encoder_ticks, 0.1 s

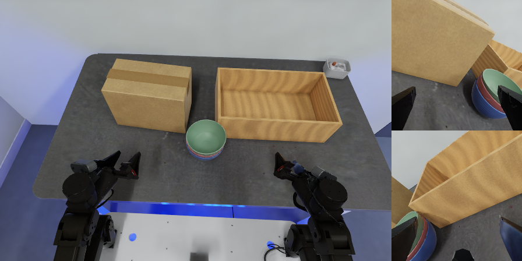R joints 2 11 16 -20 -11 35, 230 -261 170, 93 23 -27, 2 -80 -60, 88. L joints 1 6 15 -19 23 -25, 218 238 175, 90 -38 -20, -25 -84 49, 88. Camera -85 24 824, 53 1 -85, 4 -100 2
2073,2168,2224,1824,1918,2445,88,2063,2120,2220,1829,2308,1763,88

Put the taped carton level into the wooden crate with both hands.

2115,2210,2224,1872,1951,2441,88,2110,2177,2219,1884,2355,1785,88
